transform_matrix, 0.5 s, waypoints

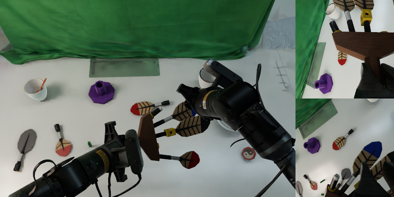R 324 -121 272, 47 11 -87, -43 -84 -33, 27. L 240 46 212, 56 -48 -68, -82 -19 -54, 22. Camera 12 15 824, 51 -2 -86, -1 -100 2
right matrix: 0.772 -0.426 0.472 0.324 -0.531 -0.841 0.109 -0.121 0.351 -0.335 -0.875 0.272; gripper: 0.027
left matrix: -0.128 -0.816 0.564 0.240 -0.858 -0.194 -0.475 0.046 0.497 -0.545 -0.675 0.212; gripper: 0.022

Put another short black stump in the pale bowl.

right matrix: 0.595 -0.636 0.491 0.290 -0.797 -0.544 0.261 -0.031 0.101 -0.547 -0.831 0.285
left matrix: -0.129 -0.816 0.564 0.240 -0.857 -0.194 -0.476 0.046 0.498 -0.545 -0.674 0.212; gripper: 0.000
